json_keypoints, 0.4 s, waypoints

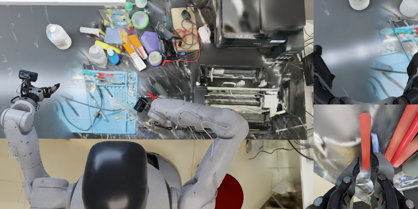R 333 -120 15, 0 0 -100, 89 -46 0, 18. L 447 403 173, 77 -13 -62, -16 -99 1, 121. Camera 193 -103 1484, 13 0 -99, 4 -100 0
{"right": {"points": [332.9, -120.3, 134.7, 316.6, -111.5, 14.6, 350.3, -129.0, 14.8]}, "left": {"points": [354.6, 419.3, 247.8, 435.6, 334.1, 173.7, 458.3, 472.8, 172.3]}}

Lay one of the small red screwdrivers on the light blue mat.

{"right": {"points": [334.0, -119.9, 133.1, 325.5, -115.4, 13.1, 343.2, -124.7, 13.2]}}
